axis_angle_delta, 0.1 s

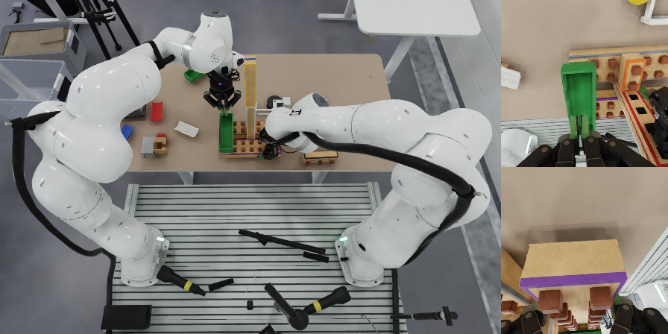R 342 -32 27, -1 51 -86, -100 -1 1, 65. L 427 101 155, -26 -1 -97, 3 -100 0, 3. Camera -192 -1 1043, 41 1 -91, 0 -100 -1

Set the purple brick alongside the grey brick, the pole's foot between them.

right position: 0.0 0.1 -0.4; rotation: 0.27 -0.93 -0.23 0.1; gripper: 2.4
left position: 0.0 0.0 0.0
